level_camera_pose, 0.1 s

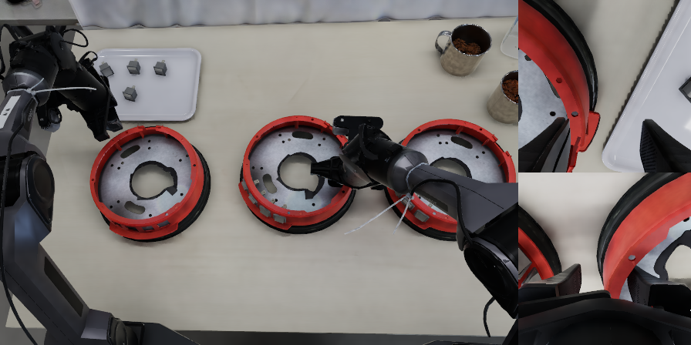R 130 796 318, 6 97 21, -99 4 11, 50. L -336 737 438, 10 99 9, -29 -6 95, 47. Camera 853, -6 92 39, 100 7 0
R532699329506597521401504511050 L416684359510599509471494595047

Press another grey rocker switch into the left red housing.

R529687331503597525400501509050 L415682363509599513489488599046
